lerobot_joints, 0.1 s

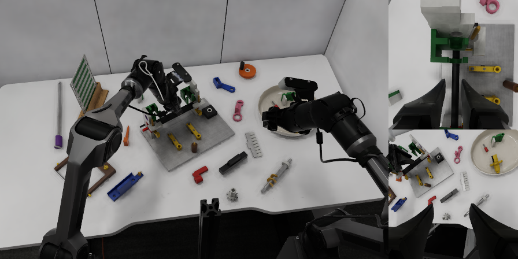R joints 21 57 -55 3 58 24, 239 -221 268, 48 22 -85, -4 -96 -28, 55. L joints -28 132 -115 -12 60 39, 454 25 93, 17 -29 -94, -88 -47 -1, 22. Camera -291 43 1039, 57 -6 -82, -10 -99 0
{"right_j1.pos": 21.0, "right_j2.pos": 57.1, "right_j3.pos": -54.6, "right_j4.pos": 3.0, "right_j5.pos": 58.3, "right_j6.pos": 23.9, "right_grip.pos": 55, "left_j1.pos": -28.2, "left_j2.pos": 132.4, "left_j3.pos": -114.9, "left_j4.pos": -11.6, "left_j5.pos": 59.9, "left_j6.pos": 39.3, "left_grip.pos": 22}

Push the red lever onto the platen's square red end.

{"right_j1.pos": 23.1, "right_j2.pos": 62.3, "right_j3.pos": -56.5, "right_j4.pos": 4.2, "right_j5.pos": 57.4, "right_j6.pos": 31.3, "right_grip.pos": 56, "left_j1.pos": -27.1, "left_j2.pos": 125.4, "left_j3.pos": -112.4, "left_j4.pos": -11.0, "left_j5.pos": 62.1, "left_j6.pos": 36.3, "left_grip.pos": 21}
